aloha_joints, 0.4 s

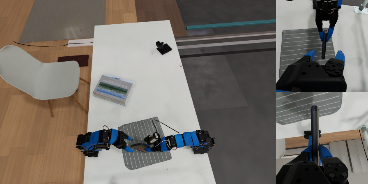R joints -3 -2 4 36 85, -40 2 152, -8 78 -62, -99 -1 11, 9. L joints -5 -21 -16 83 -77, -17 78 222, -3 -69 -72, -99 -9 12, 47. Camera -158 31 997, 48 0 -88, -3 -100 -2
[-0.094, -0.360, -0.276, 1.449, -1.343, 0.41, -0.052, -0.035, 0.072, 0.631, 1.478, 0.08]

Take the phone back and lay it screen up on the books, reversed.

[-0.075, -0.195, -0.361, 1.434, -1.349, 0.42, -0.052, -0.035, 0.072, 0.631, 1.478, 0.00]
